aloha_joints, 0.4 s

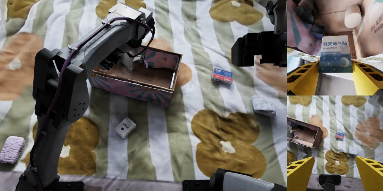R joints -12 78 98 -82 -5 -12, 281 -294 345, 48 -1 -88, 2 -100 2, 93. L joints -32 134 124 -82 -40 79, 438 105 147, 31 56 -77, -92 39 -9, 65. Camera -6 -9 704, 45 -4 -89, -1 -100 3
[-0.554, 2.340, 2.162, -1.426, -0.696, 1.372, 0.70, -0.214, 1.355, 1.717, -1.439, -0.089, -0.209, 1.00]

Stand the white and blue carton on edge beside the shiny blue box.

[-0.528, 2.487, 2.267, -1.469, -0.659, 1.399, 0.67, -0.214, 1.355, 1.717, -1.439, -0.089, -0.209, 1.00]
